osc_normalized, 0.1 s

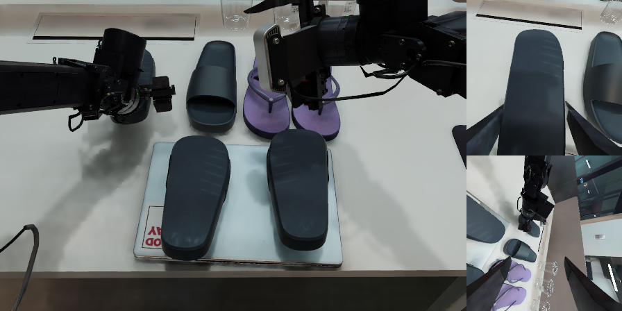R 374 -26 281, 44 80 -40, 49 16 86, 86. L 490 196 58, 66 8 -75, 14 -99 2, 87. Camera -119 12 674, 62 -1 -79, 0 -100 1

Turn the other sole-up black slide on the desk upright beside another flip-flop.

[0.000, 0.000, 0.000, 0.000, 0.000, 0.000, -0.99, 0.001, 0.002, -0.002, 0.003, 0.004, 0.003, -0.08]
